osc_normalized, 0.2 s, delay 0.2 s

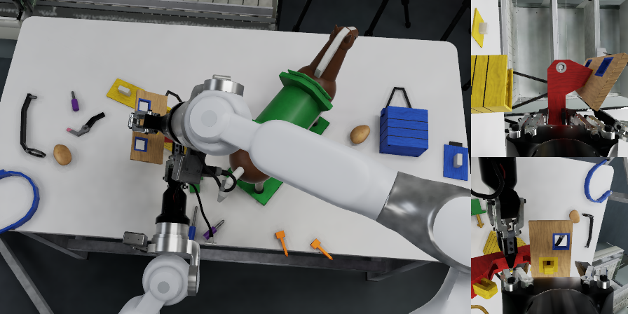R 553 142 245, 33 50 -80, -6 86 52, 74. L 564 91 184, 100 0 9, -9 -3 100, 26. Camera 184 -41 1081, 35 1 -94, 4 -100 0

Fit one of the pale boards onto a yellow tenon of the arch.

[-0.040, -0.069, 0.112, 0.000, 0.000, 0.000, -0.71, 0.000, 0.000, 0.000, 0.000, 0.000, 0.000, 1.00]
